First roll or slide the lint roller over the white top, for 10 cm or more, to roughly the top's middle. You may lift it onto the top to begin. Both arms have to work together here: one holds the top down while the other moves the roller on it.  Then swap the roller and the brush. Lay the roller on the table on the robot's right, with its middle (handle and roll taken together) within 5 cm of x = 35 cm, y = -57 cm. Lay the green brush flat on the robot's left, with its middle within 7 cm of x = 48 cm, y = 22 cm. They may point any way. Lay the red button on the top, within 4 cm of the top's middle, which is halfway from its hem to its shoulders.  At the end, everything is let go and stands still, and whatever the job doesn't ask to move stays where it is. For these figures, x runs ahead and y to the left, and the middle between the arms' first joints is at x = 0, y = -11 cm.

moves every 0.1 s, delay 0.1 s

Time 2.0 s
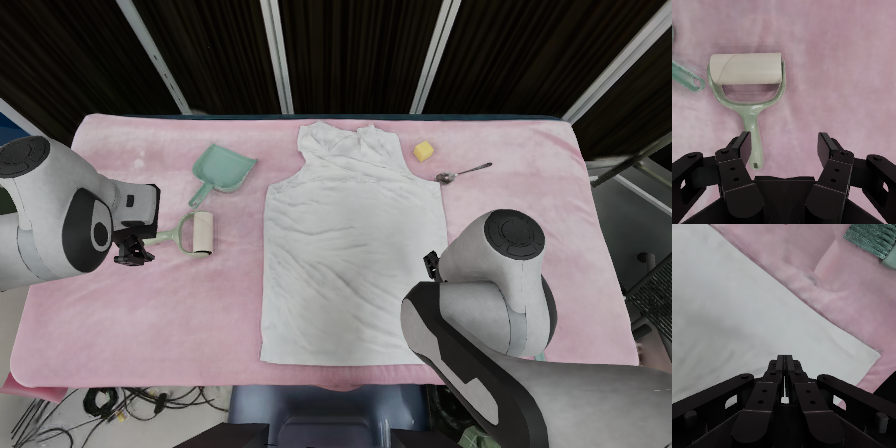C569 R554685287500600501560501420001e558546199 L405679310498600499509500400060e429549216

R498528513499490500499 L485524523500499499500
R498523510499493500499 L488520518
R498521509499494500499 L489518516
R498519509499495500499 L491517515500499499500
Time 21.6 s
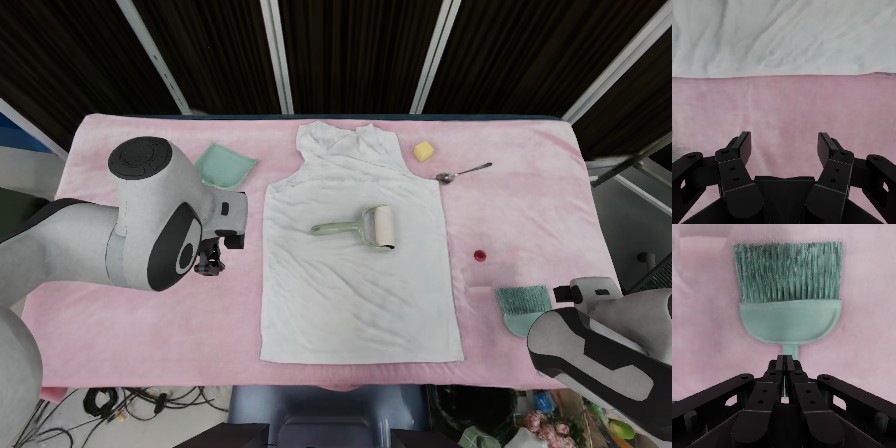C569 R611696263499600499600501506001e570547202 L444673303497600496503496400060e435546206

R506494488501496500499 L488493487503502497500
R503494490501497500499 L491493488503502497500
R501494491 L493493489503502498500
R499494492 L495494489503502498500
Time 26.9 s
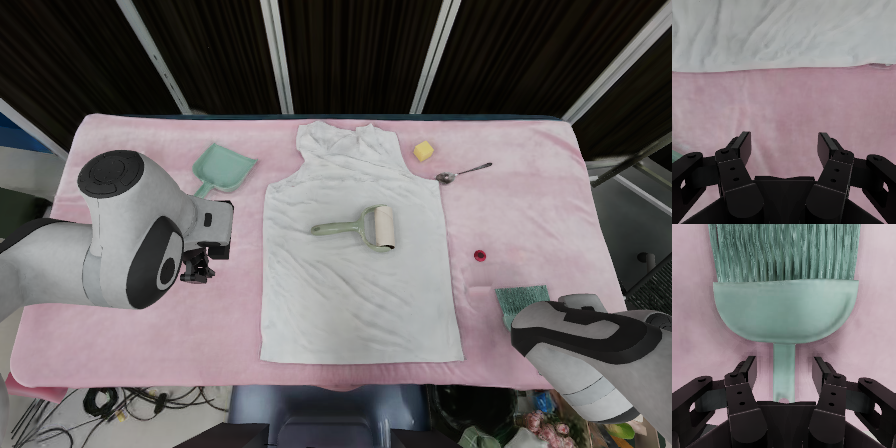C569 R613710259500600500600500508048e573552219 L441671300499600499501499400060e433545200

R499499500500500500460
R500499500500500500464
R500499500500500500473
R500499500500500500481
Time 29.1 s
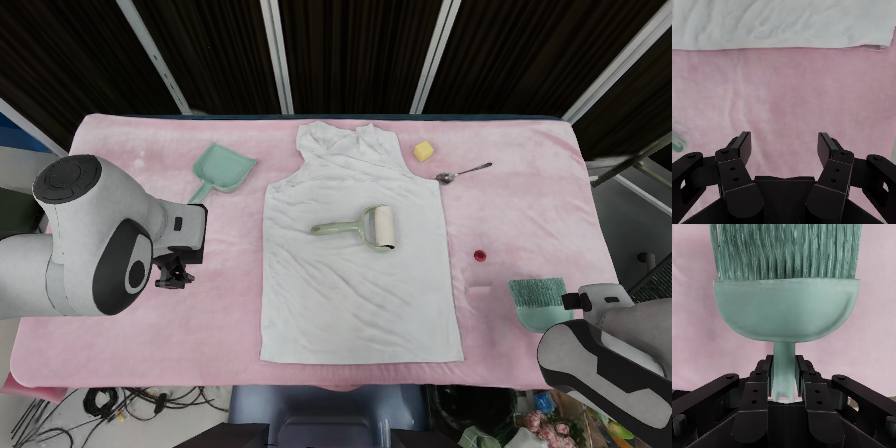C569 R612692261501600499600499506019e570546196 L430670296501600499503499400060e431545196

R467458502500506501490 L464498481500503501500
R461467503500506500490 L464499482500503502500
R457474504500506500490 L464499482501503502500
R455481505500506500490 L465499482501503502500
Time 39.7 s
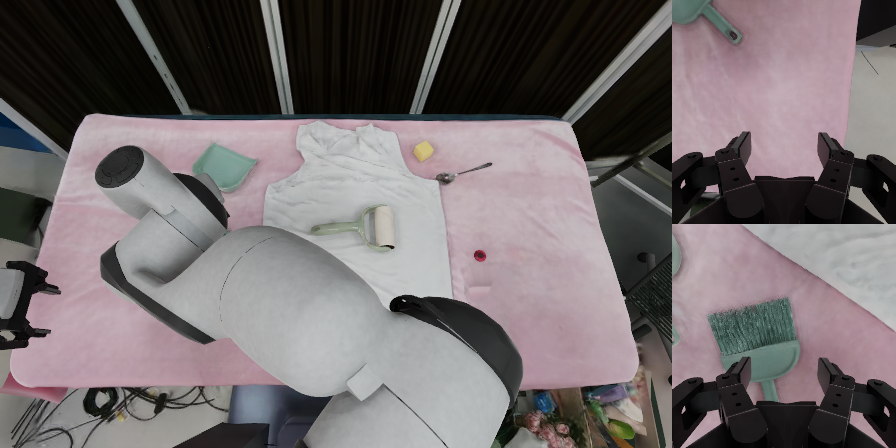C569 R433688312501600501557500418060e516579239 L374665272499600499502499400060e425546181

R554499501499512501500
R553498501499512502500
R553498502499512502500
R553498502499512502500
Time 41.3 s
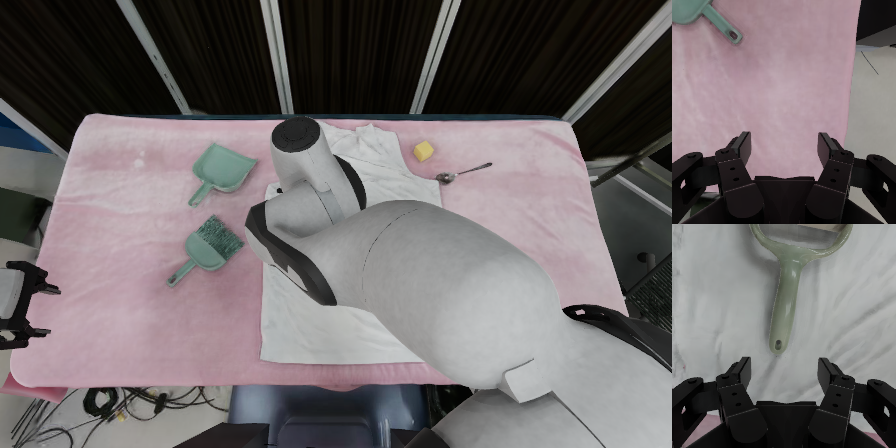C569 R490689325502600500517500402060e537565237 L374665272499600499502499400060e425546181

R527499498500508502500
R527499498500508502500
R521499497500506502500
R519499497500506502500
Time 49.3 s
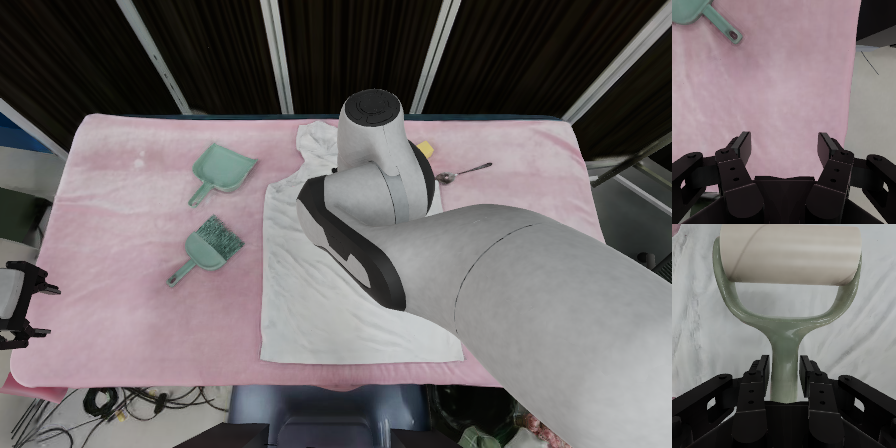C569 R514675325500600501504501400028e547555226 L374665272499600499502499400060e425546181

R542502475
R541504476500501501490
R540504478
R540504479
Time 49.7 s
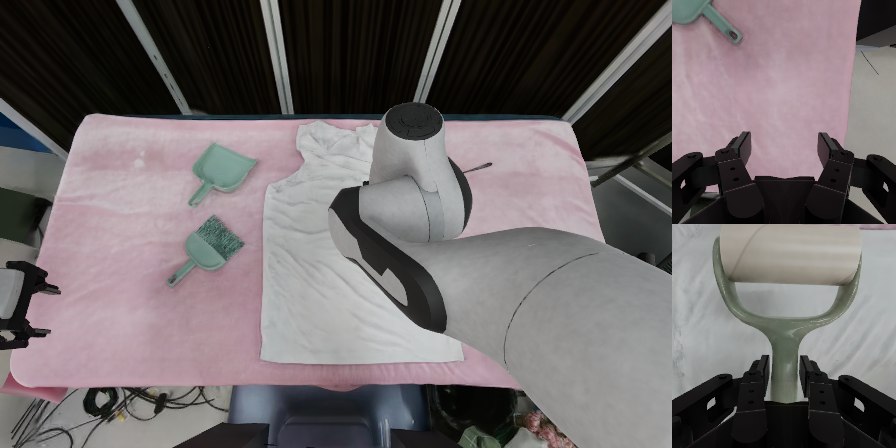C569 R528675318501600499504499400028e551552220 L374665272499600499502499400060e425546181

R540503480
R540503481502501502490
R540503481502501502490
R539503481502501502490
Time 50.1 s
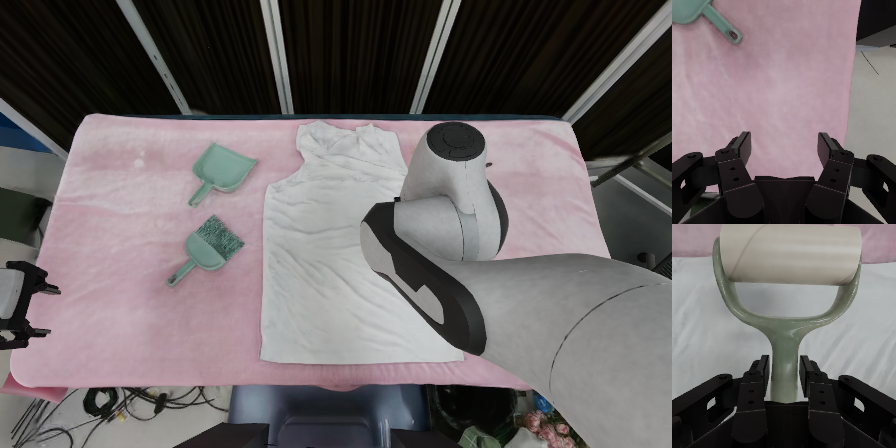C569 R540677311501600498503498400028e554549215 L374665272499600499502499400060e425546181

R539503481502501502490
R539503482503501502490
R540502482503501502490
R540502482503501502490
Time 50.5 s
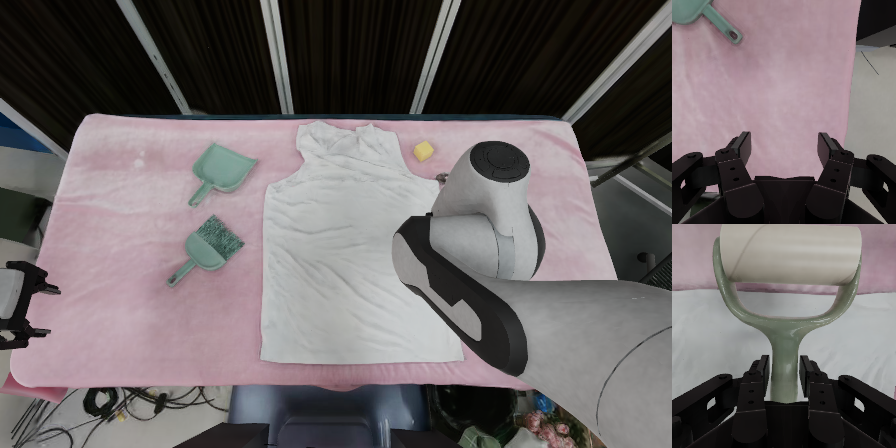C569 R553678305501600498503498400028e557548210 L374665272499600499502499400060e425546181

R540502482
R540503482
R540503483
R541503483
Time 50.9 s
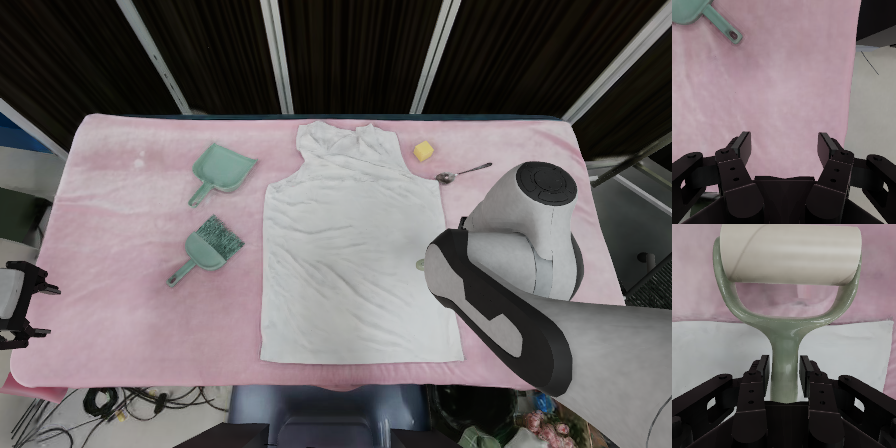C569 R565679299500600498502498400028e560547205 L374665272499600499502499400060e425546181

R541503484
R542503484
R542503484
R543503484
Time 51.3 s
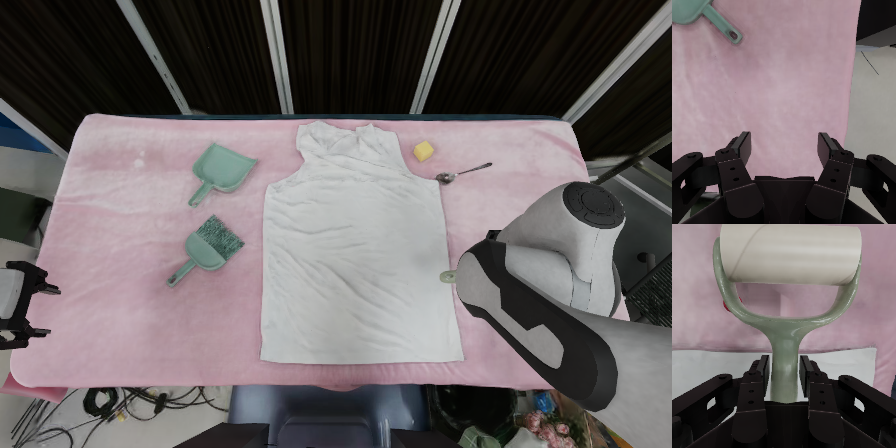C569 R578681292499600498502498400028e562546202 L374665272499600499502499400060e425546181

R544503483
R544503483
R532501490
R530501491
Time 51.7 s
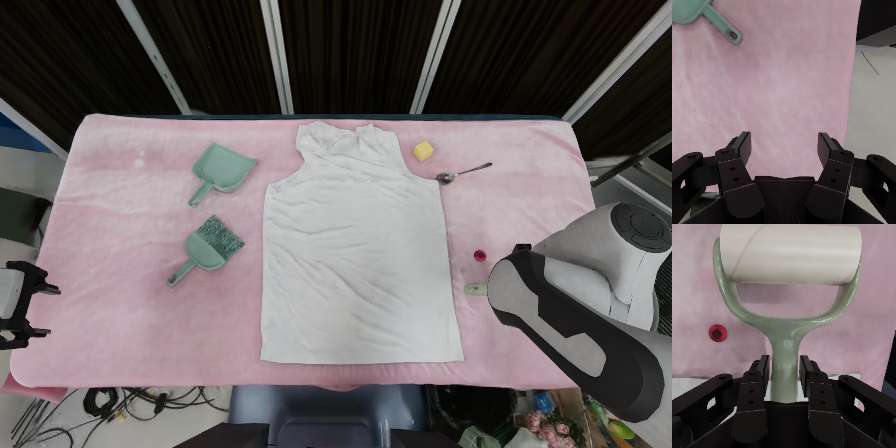C569 R590682286498600499501499400028e564546200 L374665272499600499502499400060e425546181

R528501493
R528502493
R523501495
R521501496
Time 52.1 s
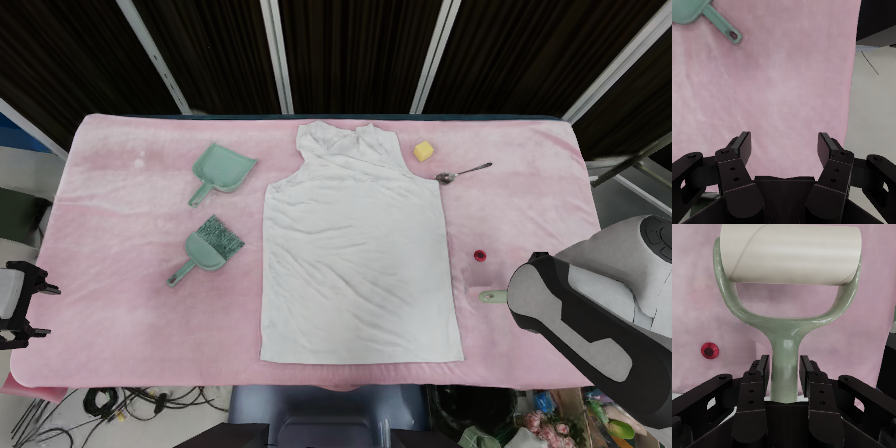C569 R597682283498600499501499400028e565546199 L374665272499600499502499400060e425546181

R518501498
R518501498
R517501498
R517501498
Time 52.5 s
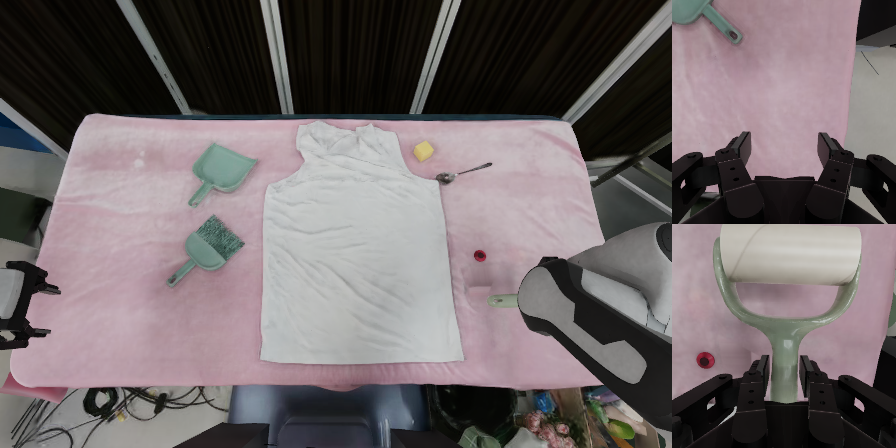C569 R600683281498600499501499400028e566546198 L374665272499600499502499400060e425546181

R516501499
R516501499
R516501499
R513501501
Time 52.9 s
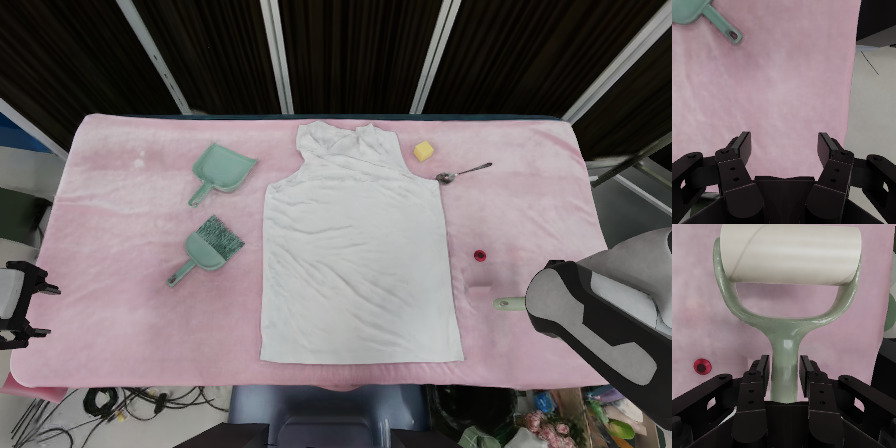C569 R603683280498600499501499400028e567546198 L374665272499600499502499400060e425546181

R511501502
R509501503
R508501503
R508501503
R508501503
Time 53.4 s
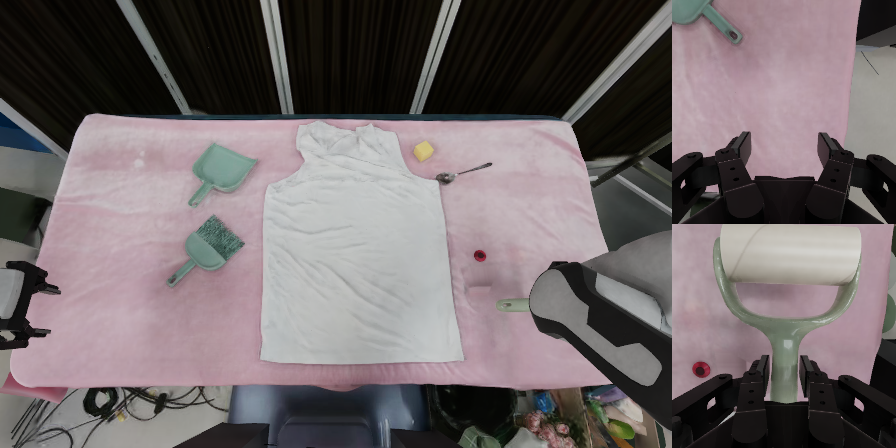C569 R604683279498600500502500400028e567546198 L374665272499600499502499400060e425546181

R507501503
R504501502
R501502502
R500502502
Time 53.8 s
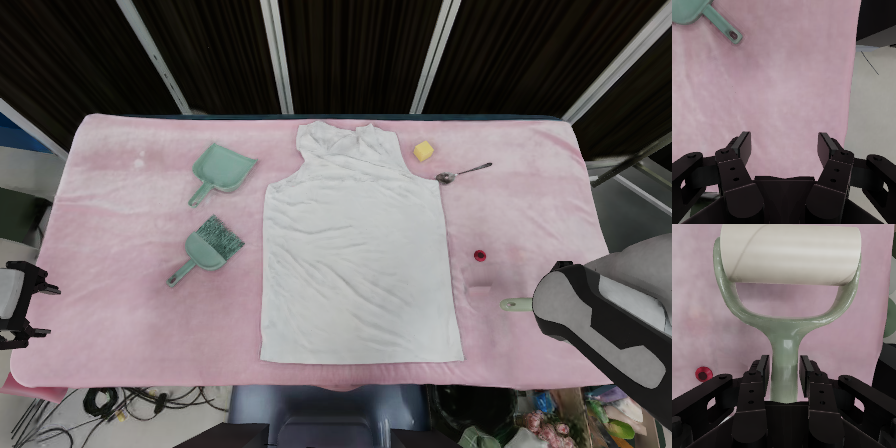C569 R606683279499600501502501400028e567546198 L374665272499600499502499400060e425546181

R499502502
R499502502
R499501502
R500501501
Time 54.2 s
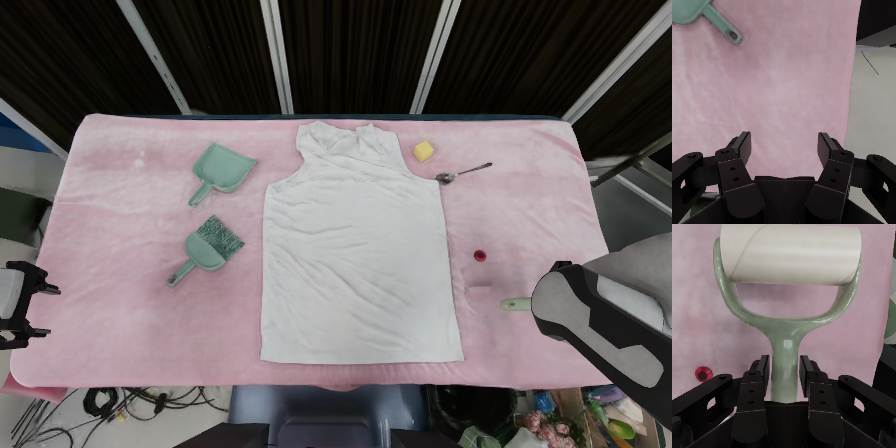C569 R606683280499600501502501400028e567546198 L374665272499600499502499400060e425546181

hold
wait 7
R500514500
R500528500
R499538500
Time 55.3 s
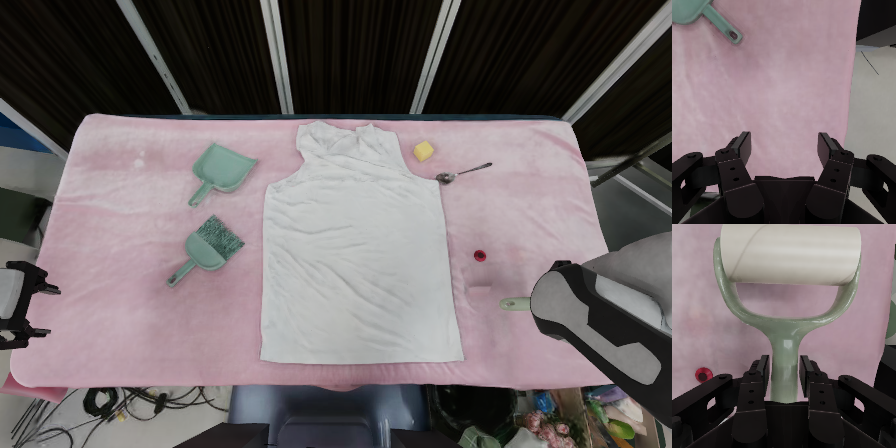C569 R606684280500600501502501400028e567546200 L374665272499600499502499400060e425546181

R498542499
R498539498
R498527498
R498521500
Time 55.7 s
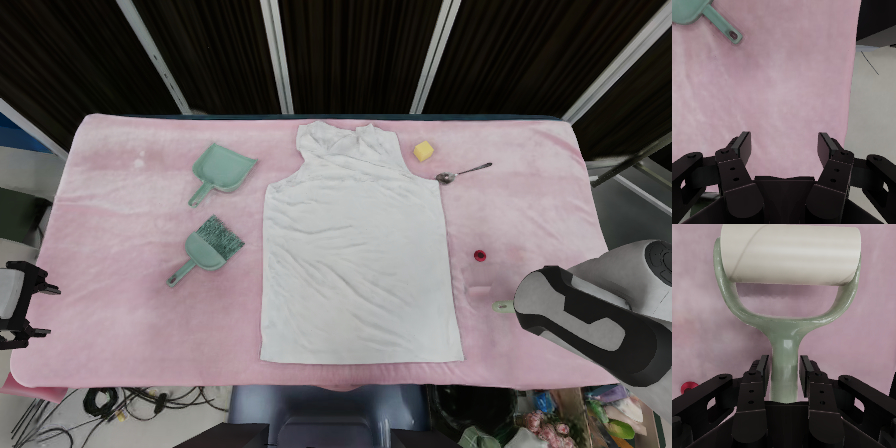C569 R607695280500600500501500400028e568549210 L374665272499600499502499400060e425546181

R497516501
R497514502
R497513503
R497512502
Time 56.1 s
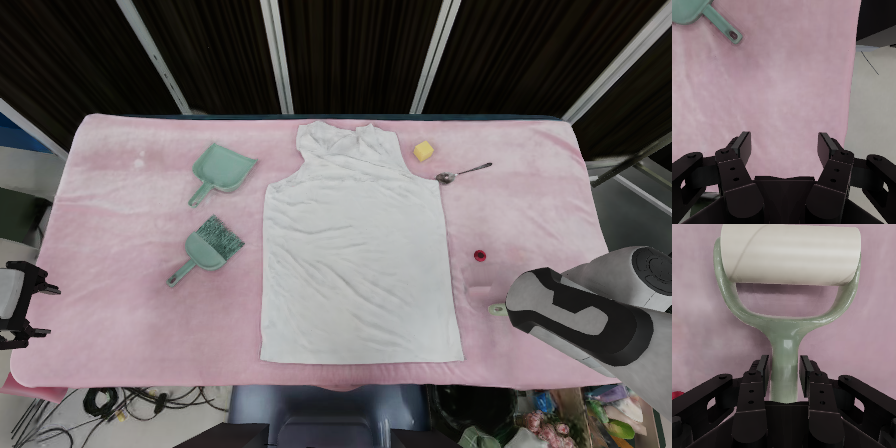C569 R607700279500600500501500400028e569550216 L374665272499600499502499400060e425546181

R497512502
R498511502
R498511502
R499508502
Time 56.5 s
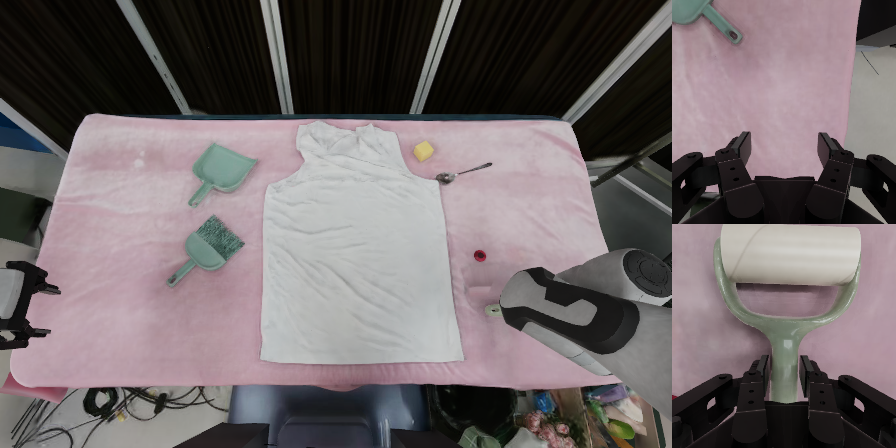C569 R606703279500600500502500400028e569552219 L374665272499600499502499400060e425546181

R499505502
R500503501
hold
hold
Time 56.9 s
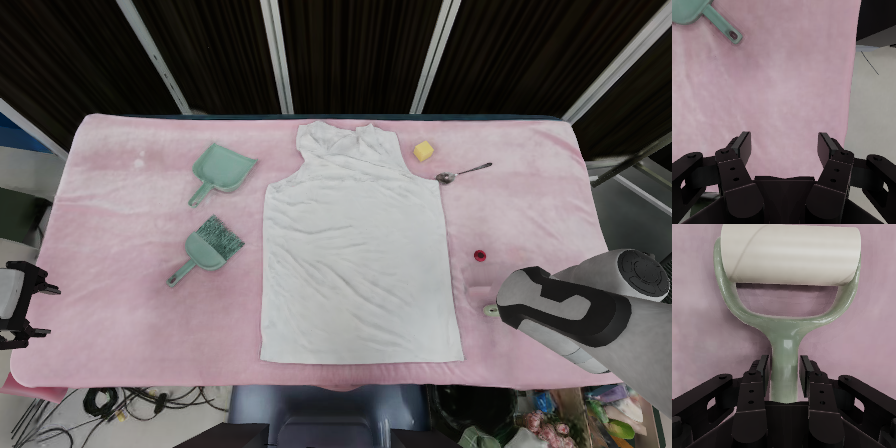C569 R606704280501600499502499400028e569552221 L374665272499600499502499400060e425546181

hold
hold
hold
hold
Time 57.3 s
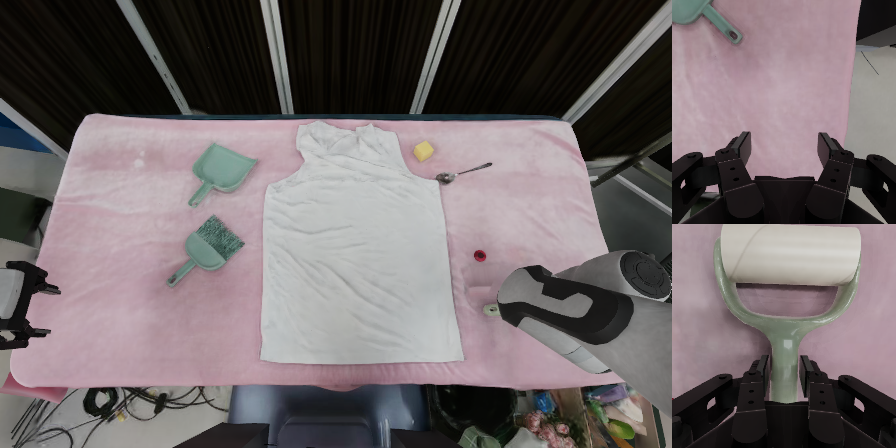C569 R606704280500600500502500400028e569552221 L374665272499600499502499400060e425546181

hold
hold
hold
R499499500500501500528
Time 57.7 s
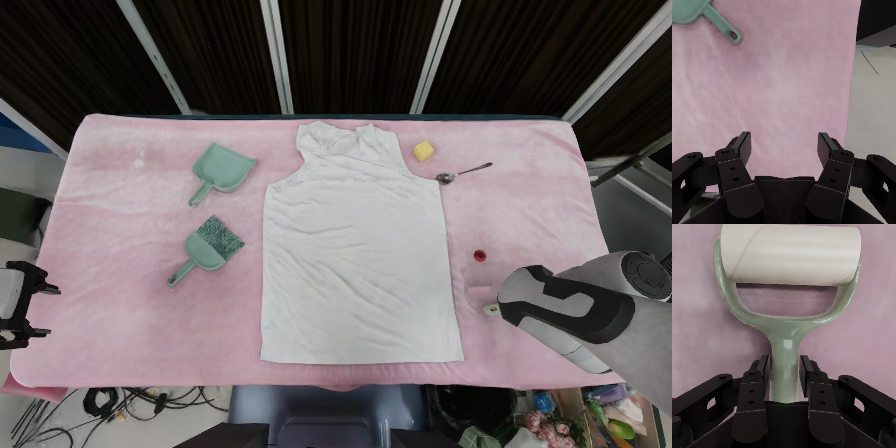C569 R606704280499600501502501400028e570552221 L374665272499600499502499400060e425546181

R499499500500501500528
R499498500500501500528
R499497500500501500519
R499482500500501500510
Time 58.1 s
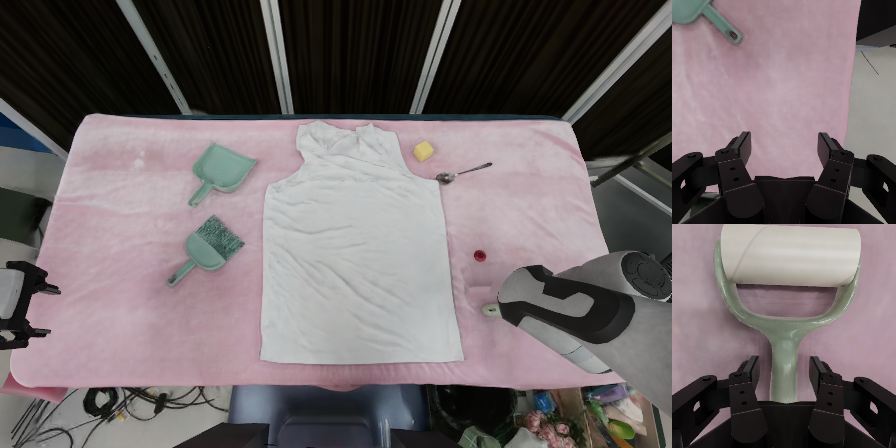C569 R606704280499600501502501400050e570552220 L374665272499600499502499400060e425546181

R499468500
R497455503
R494447504
R487455514
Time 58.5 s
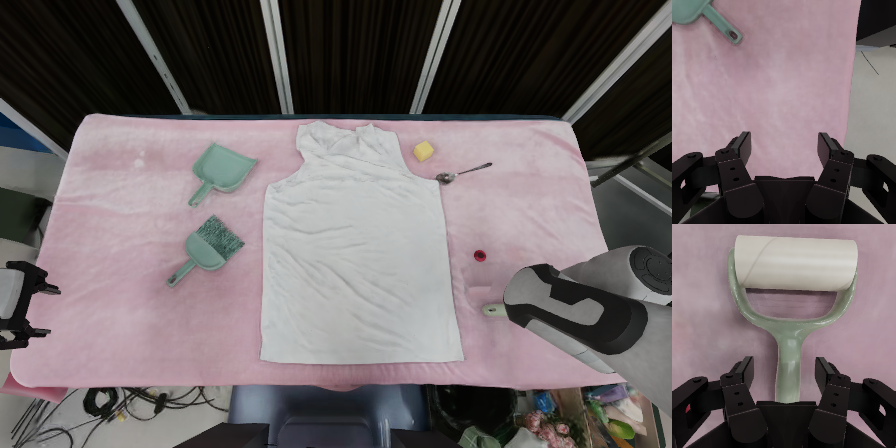C569 R607699282500600501502501400055e569551216 L374665272499600499502499400060e425546181

R481468523
R477485530
R475499534497500499500
R475507537496501499500
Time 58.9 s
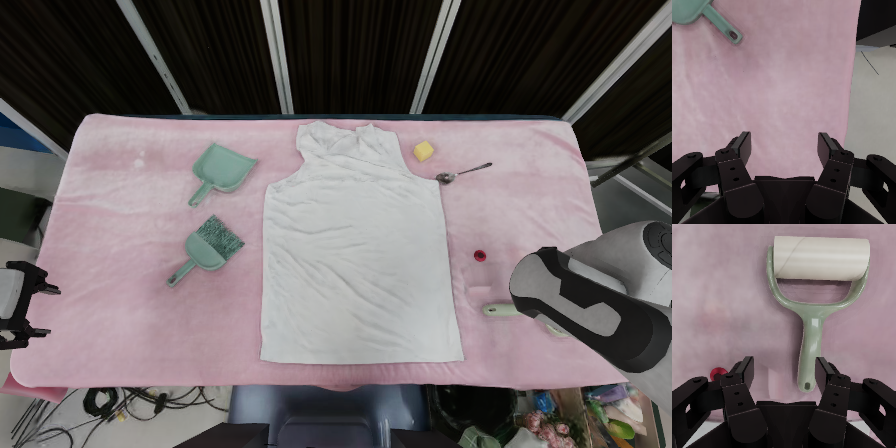C569 R602689289499600504502504400055e567549211 L374665272499600499502499400060e425546181

R476513538496501500500
R484512528496502500500
R487512526496502500500
R489510524496502500500
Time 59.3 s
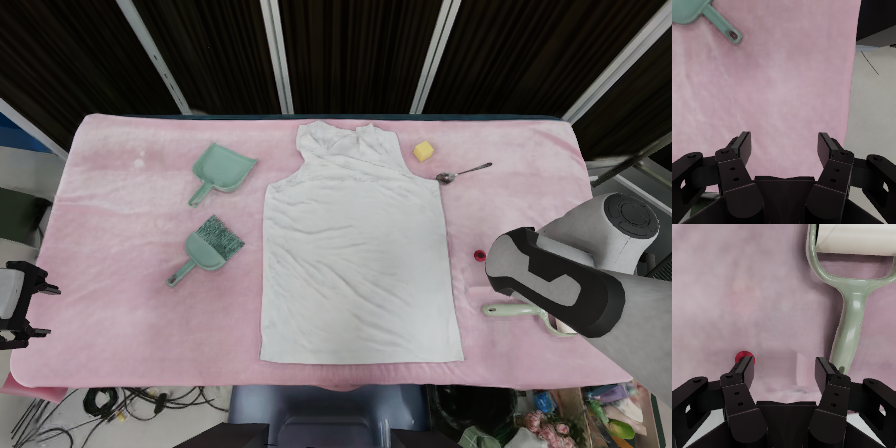C569 R596692299500600503504503400055e566551218 L374665272499600499502499400060e425546181

R488507524497503500500
R490505519497503500500
R491504516497502501500
R492503514497502501500
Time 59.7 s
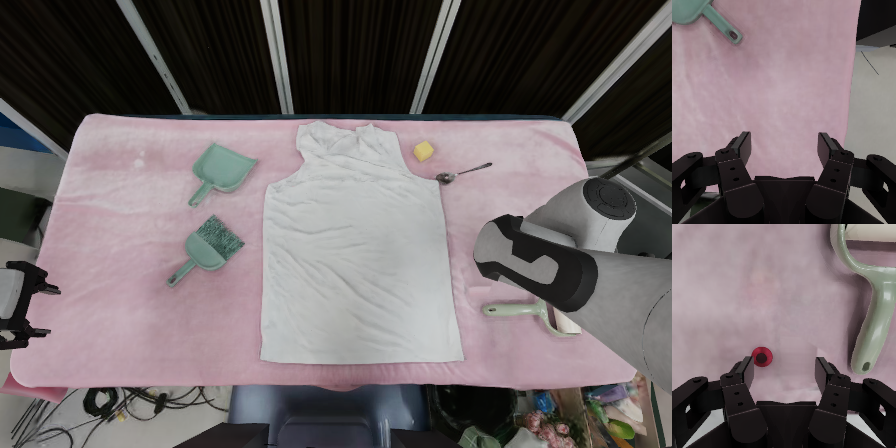C569 R593694306500600503503503400055e565553224 L374665272499600499502499400060e425546181

R493503512497502501500
R493502511498502500500
R493502510498502500500
R493502509498502500500
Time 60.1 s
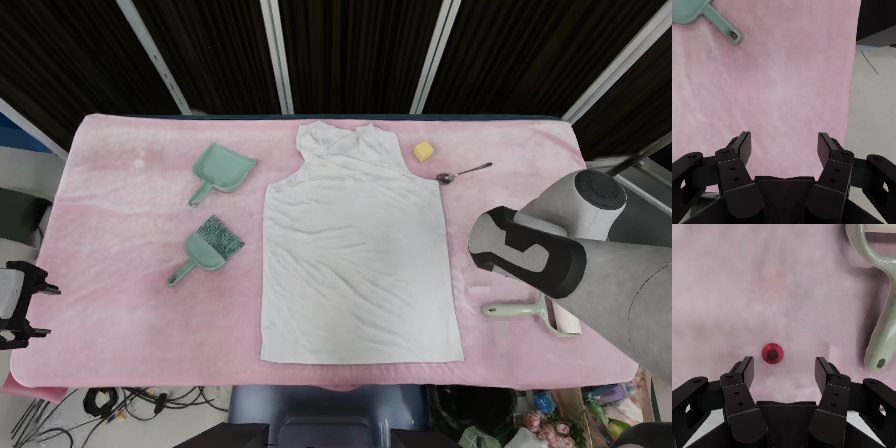C569 R591695309500600502503502400055e564555227 L374665272499600499502499400060e425546181

R493502509498502500500
R493501509498502500500
R495501507497503500500
R496500504497503500500
